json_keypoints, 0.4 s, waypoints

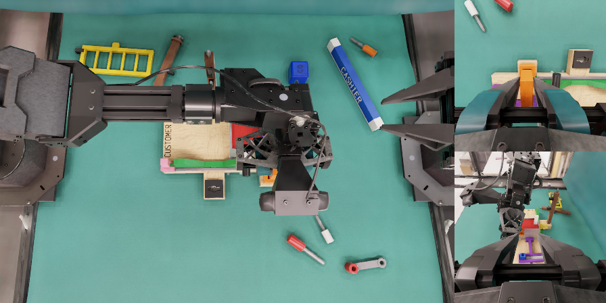R 15 -218 261, 8 94 -34, 100 -6 5, 26. L -44 -78 108, -26 -1 -96, -2 100 0, 18. Camera -130 10 673, 22 0 -98, 0 -100 0
{"right": {"points": [6.1, -330.1, 301.8, -7.9, -216.2, 260.0, 38.3, -219.0, 262.4]}, "left": {"points": [-12.1, -77.4, 223.8, -43.9, -59.4, 108.0, -43.3, -97.2, 108.1]}}

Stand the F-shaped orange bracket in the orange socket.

{"right": {"points": [7.8, -327.4, 292.6, -5.3, -214.0, 248.9, 40.8, -218.1, 248.9]}, "left": {"points": [-10.4, -77.2, 223.2, -40.5, -68.0, 107.0, -40.2, -88.0, 107.0]}}
